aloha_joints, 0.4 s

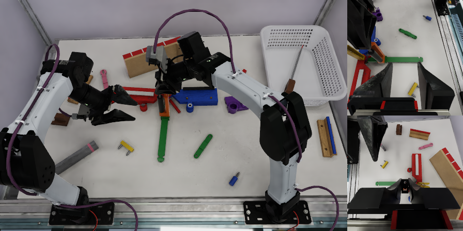R joints 35 110 94 -27 -42 -32, 352 64 182, 7 86 -50, 100 -7 2, 20. L joints -7 89 77 -76 39 -94, 255 137 203, -5 -64 -77, -100 8 0, 50. Camera -177 -14 929, 50 3 -87, 0 -100 -3
[-0.130, 1.550, 1.345, -1.329, 0.689, -1.638, 0.56, 0.606, 1.924, 1.647, -0.464, -0.734, -0.562, 0.22]

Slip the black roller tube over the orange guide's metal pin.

[-0.130, 1.550, 1.345, -1.329, 0.689, -1.638, 0.57, 0.604, 1.939, 1.625, -0.449, -0.733, -0.570, 0.00]
